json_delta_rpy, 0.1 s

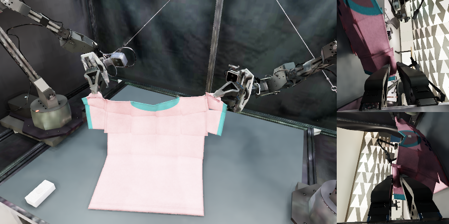R 166 -91 202, -69 72 -1, 11 9 -99, 11. L 28 263 194, -69 -64 -33, -41 -4 91, 11. Camera -472 -222 588, 74 34 -57, 43 -90 2

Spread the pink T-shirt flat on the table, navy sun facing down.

{"right": {"position": {"x": 4.0, "y": 1.8, "z": -5.1}, "rotation": {"roll": -0.6, "pitch": 1.0, "yaw": -1.2}, "grip": 0.00}, "left": {"position": {"x": 2.1, "y": 0.8, "z": -4.3}, "rotation": {"roll": -0.1, "pitch": 0.8, "yaw": 0.1}, "grip": 0.00}}
